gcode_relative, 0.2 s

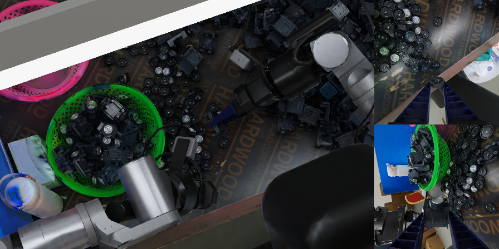R 358 -40 151, 4 86 -50, 8 -51 -86, 40. L 243 51 113, 8 -38 -92, -54 -79 28, 23. Camera 100 142 1211, 25 -11 -96, -41 -91 0

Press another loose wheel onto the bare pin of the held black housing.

T1 G91 G1 X0.0 Y0.0 Z0.0 A0.0 B0.0 C0.0 S14.6
T2 G91 G1 X5.0 Y-16.9 Z7.5 A-2.5 B1.1 C3.9 S4.1
